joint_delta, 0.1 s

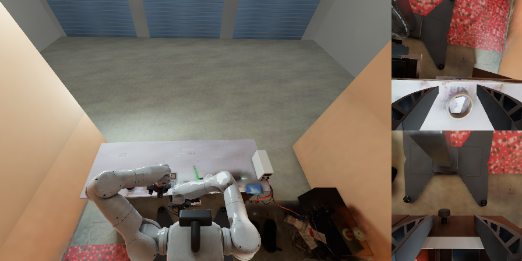R joints -15 -91 -28 -89 -8 2 64, 236 101 -27, -9 0 -100, -4 100 0, 57. L joints -48 -54 64 -125 -9 -17 -65, 278 257 159, -12 30 -95, -17 93 32, 64. Camera -43 8 1246, 62 -1 -78, 0 -100 1

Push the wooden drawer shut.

R504500503527501477498501 L500500500500500500500499
